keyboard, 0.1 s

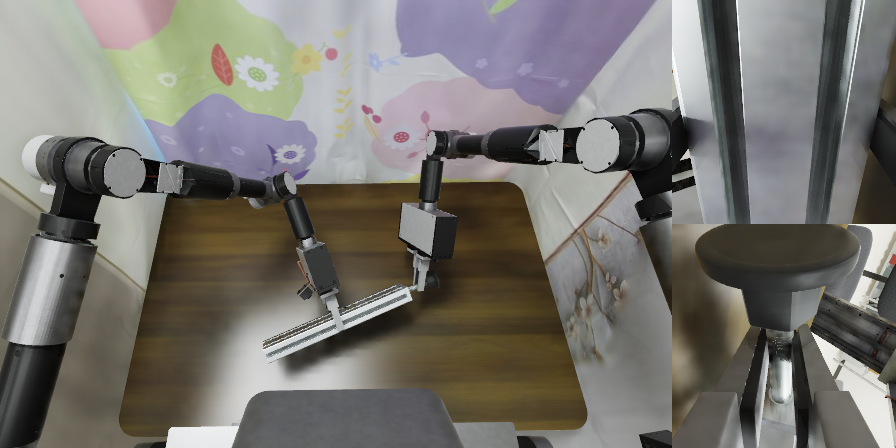R 177 767 276, -6 66 -75, 27 -71 -65, 8. L 0 770 199, 34 50 -80, -19 87 46, 59. Camera 904, 0 88 48, 100 0 0

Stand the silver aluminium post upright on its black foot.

R> w1 z41 L> x41
